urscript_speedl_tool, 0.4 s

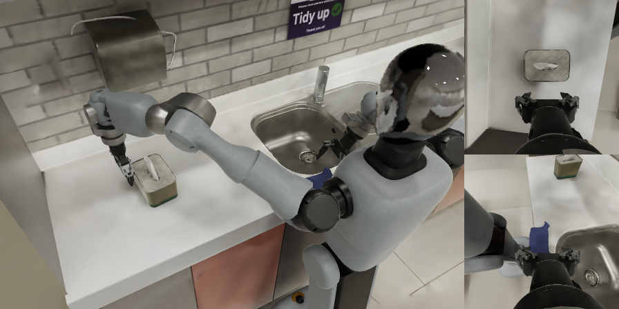R 345 980 897, -46 87 -15, -32 -1 95, 102. L -354 936 818, 0 100 0, 55 0 -83, 99. Camera 1056, 1 71 70, 100 -1 0

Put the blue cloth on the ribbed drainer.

speedl(in_tool([0.017, -0.027, 0.037, 0.05, -0.08, -0.08]), a=5) # right
rq_move(0) # right
speedl(in_tool([-0.001, 0.000, 0.000, 0.00, -0.01, 0.00]), a=5) # left
rq_move(7) # left
